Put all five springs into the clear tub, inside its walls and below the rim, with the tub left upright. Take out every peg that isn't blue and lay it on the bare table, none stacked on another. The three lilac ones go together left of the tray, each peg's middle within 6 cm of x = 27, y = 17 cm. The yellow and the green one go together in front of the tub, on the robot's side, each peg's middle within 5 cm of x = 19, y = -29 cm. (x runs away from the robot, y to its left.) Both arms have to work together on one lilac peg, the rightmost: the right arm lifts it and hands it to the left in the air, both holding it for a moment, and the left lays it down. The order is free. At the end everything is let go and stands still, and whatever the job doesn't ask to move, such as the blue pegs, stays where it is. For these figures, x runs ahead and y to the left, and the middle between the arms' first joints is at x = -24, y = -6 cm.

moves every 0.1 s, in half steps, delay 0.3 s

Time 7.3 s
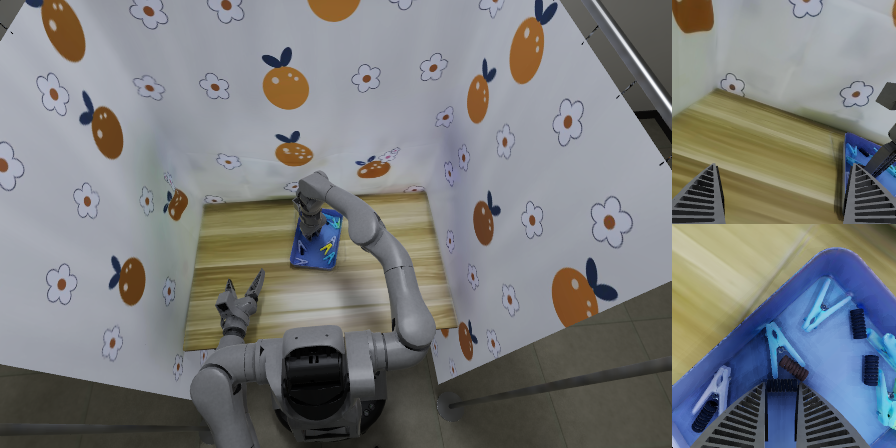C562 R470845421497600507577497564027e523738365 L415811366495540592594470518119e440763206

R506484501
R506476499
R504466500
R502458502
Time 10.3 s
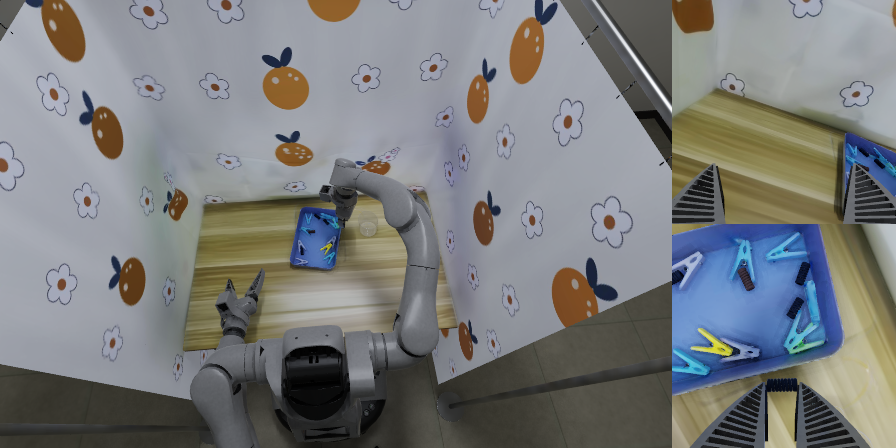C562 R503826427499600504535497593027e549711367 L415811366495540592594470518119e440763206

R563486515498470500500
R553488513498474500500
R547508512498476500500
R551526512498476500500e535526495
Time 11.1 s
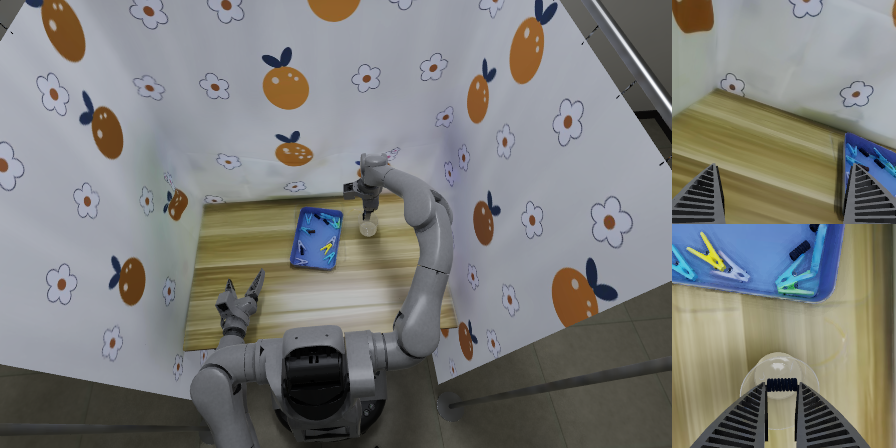C562 R525825433500600502500498600027e561709364 L415811366495540592594470518119e440763206

R502536496
R502530496
R500524498
R500520498
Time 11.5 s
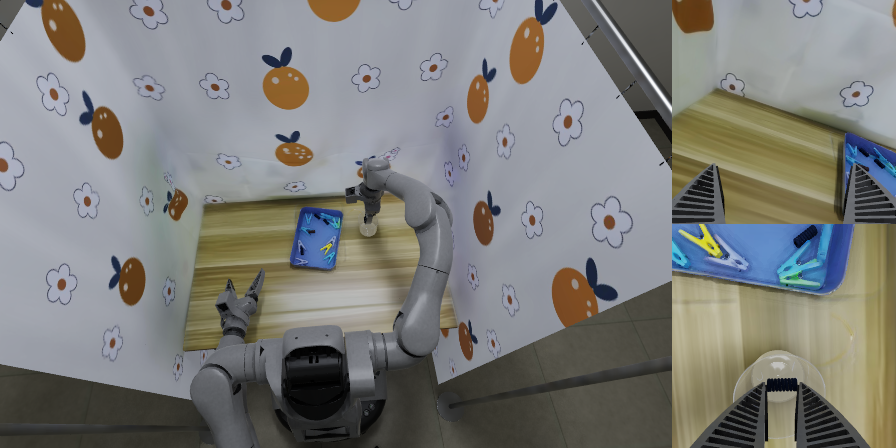C562 R526831433500600501499499600027e562713364 L415811366495540592594470518119e440763206

R500518498
R498518498
R498516498
R498516498
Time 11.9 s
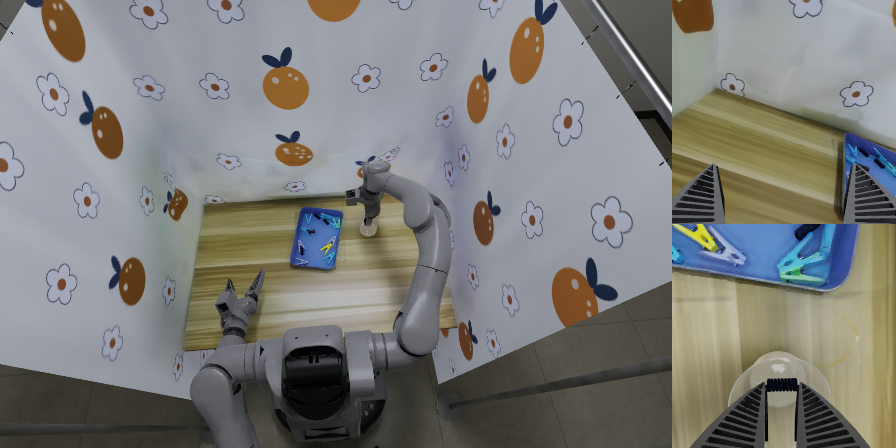C562 R526835433500600501499499600027e562715365 L415811366495540592594470518119e440763206

R498514500
R498510500500498500514
R498506500
R498504500
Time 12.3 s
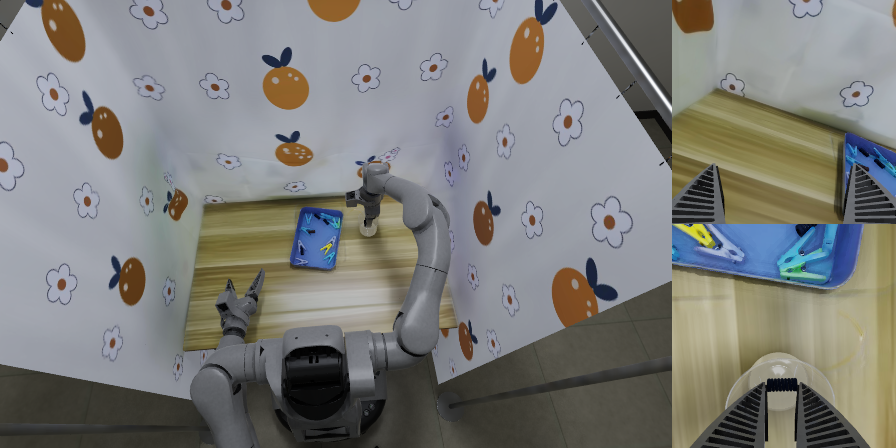C562 R526837433500600501499499600027e562717365 L415811366495540592594470518119e440763206

R498504498500498500494
R498504498500498500494
R498504498500498500495
hold
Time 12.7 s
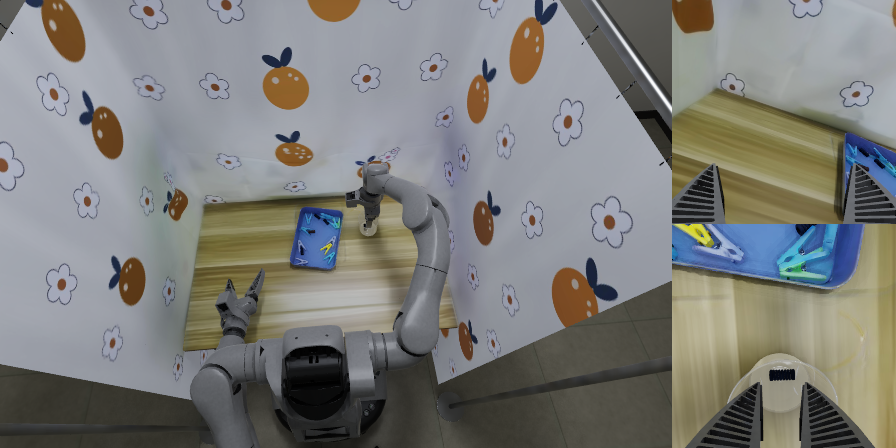C562 R526838433500600501499499600036e561717365 L415811366495540592594470518119e440763206

hold
hold
hold
hold
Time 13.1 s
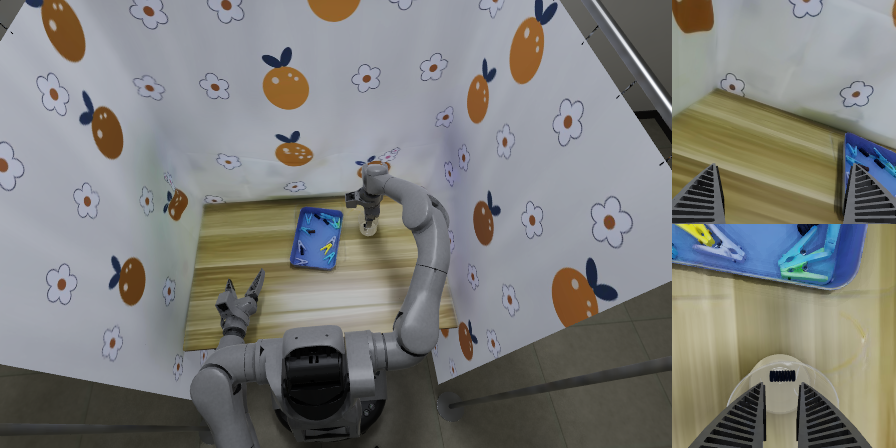C562 R526838433500600501498499600031e561717365 L415811366495540592594470518119e440763206

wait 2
R502488500
R502476500
R500448502
R498428502
R474434502
R448452498
R442470493500498500500
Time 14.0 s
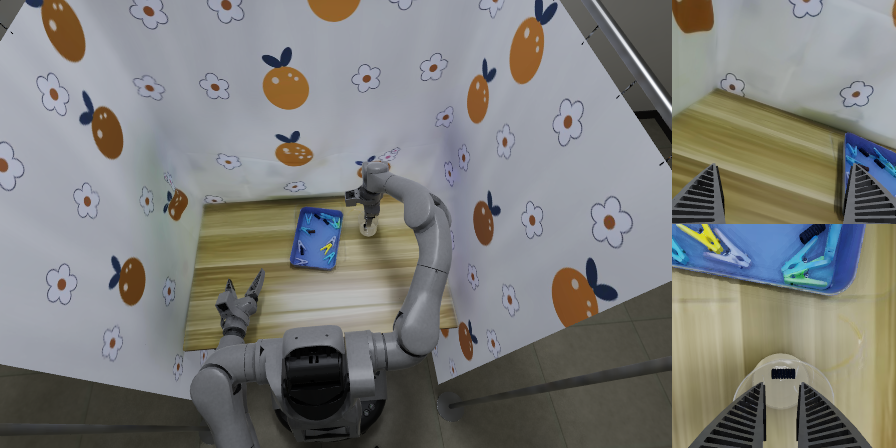C562 R525833432500600501497499600031e561714365 L415811366495540592594470518119e440763206

R441490491498498500494e471508510
R433504490498498500494e465520511
R439516489
R437518489498500500489
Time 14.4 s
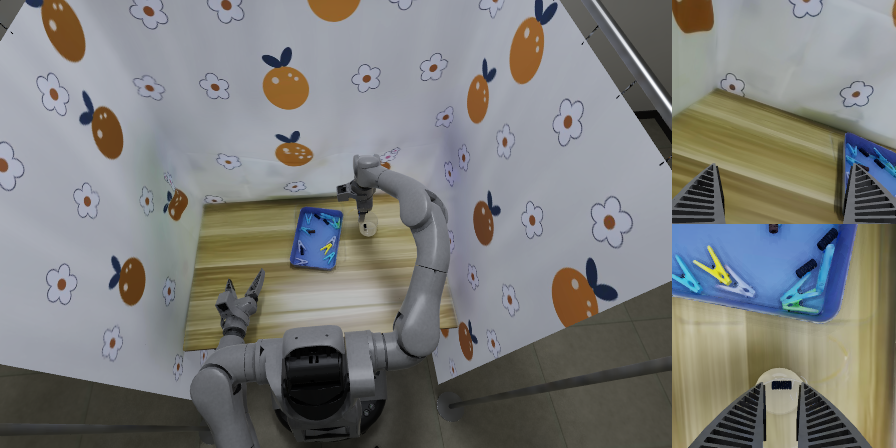C562 R516824432500600502496498600029e557710365 L415811366495540592594470518119e440763206

R429516488500500500489
R431516488500498500495
R431516488
R427516490
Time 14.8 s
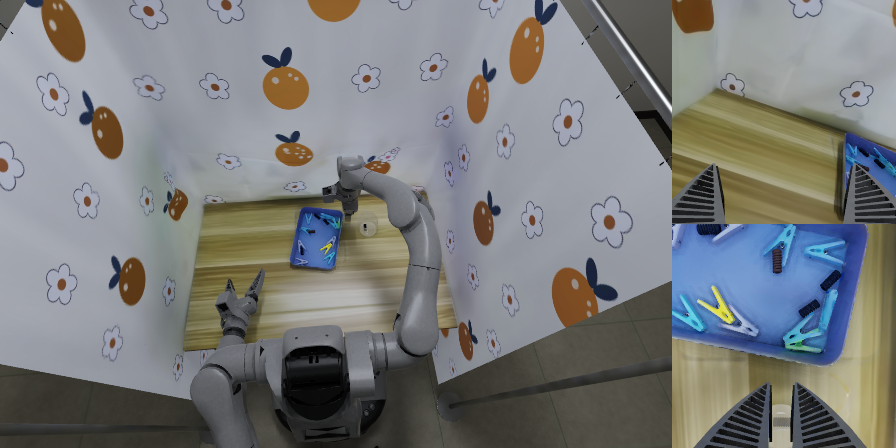C562 R503826431499600502495498600016e549714367 L415811366495540592594470518119e440763206

R429516488
R429520484498498500500
R433522484
R441522487e448544494
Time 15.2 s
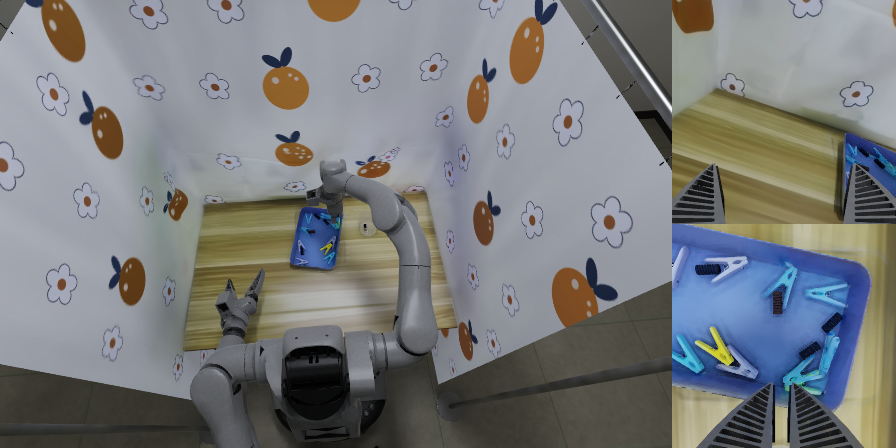C562 R491828430499600502494498600013e541718368 L415811366495540592594470518119e440763206

R463516491e464534495
R483524490
R490526495
R492528495
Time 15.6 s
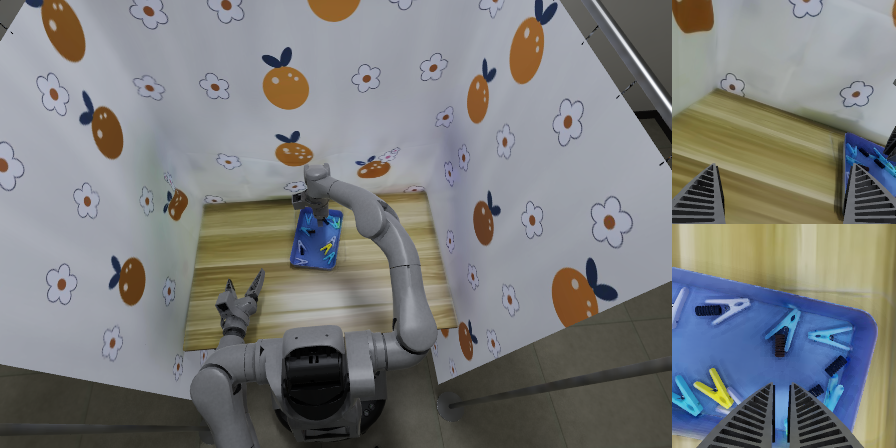C562 R477832429499600502493498600013e529725367 L415811366495540592594470518119e440763206

R494524497
R496518498
R496514500
R498512500
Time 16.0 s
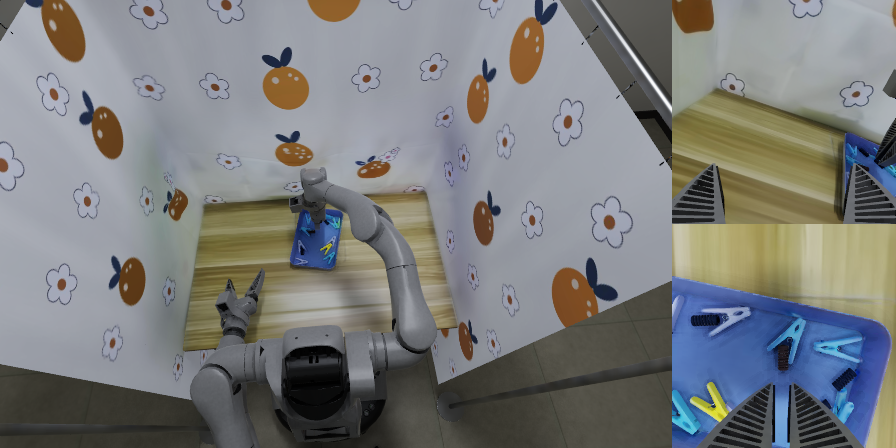C562 R474837428499600501493499600013e526730367 L415811366495540592594470518119e440763206

R498512500
R500512500
R500512500
R502510500
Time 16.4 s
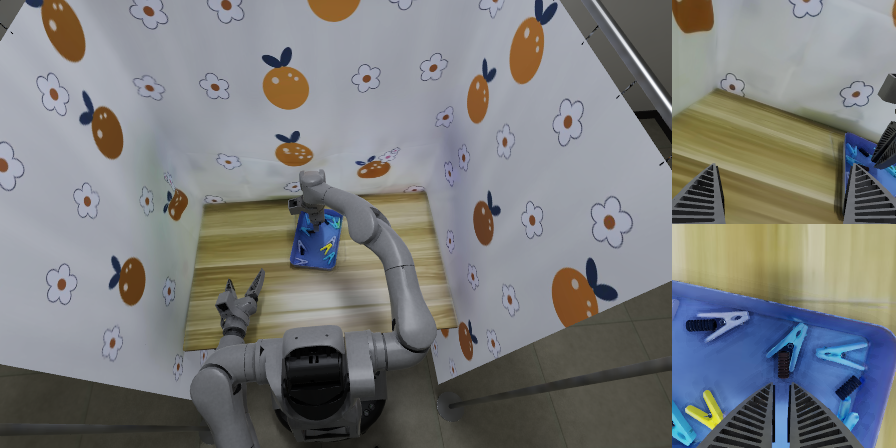C562 R473839427499600501493499600013e525732366 L415811366495540592594470518119e440763206

R502506500
R504502498
R504500498
R504500500
